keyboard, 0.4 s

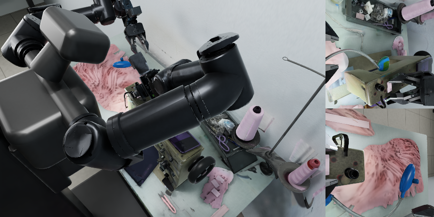R -97 727 648, -38 77 52, 81 0 59, 44. L -97 697 870, 35 67 -66, -88 0 -47, 37. Camera 1012, 0 79 61, 100 0 0

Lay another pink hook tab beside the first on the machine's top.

R> d8 r23 s10 e1 z2
